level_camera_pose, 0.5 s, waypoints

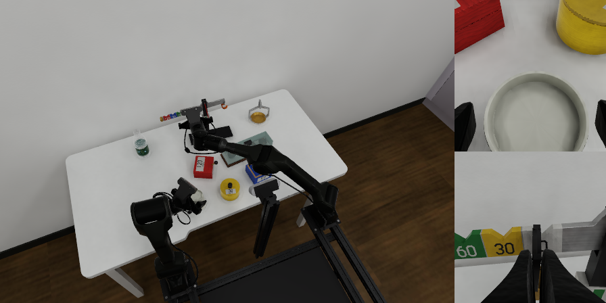R -150 984 896, -22 35 91, 97 -3 24, 6. L -125 1109 564, 48 65 59, 77 1 -64, 77. Camera 1181, 0 81 58, 100 0 0
R463746474478535591597497524006 L469777391548565559577501436077

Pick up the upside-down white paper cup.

R463749475479535591597497524003 L468777391548565559578501437067
